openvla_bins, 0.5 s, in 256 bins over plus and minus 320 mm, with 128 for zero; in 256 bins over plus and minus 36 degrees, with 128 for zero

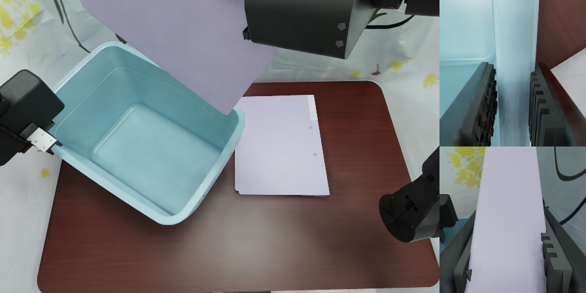R 7 -169 251, -80 -33 50, 55 -75 37, 19. L -336 -4 501, -2 39 92, -55 77 -34, 14. Camera 693, 2 -39 -92

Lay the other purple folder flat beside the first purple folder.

141 123 129 116 112 139 0 128 128 128 128 128 128 0
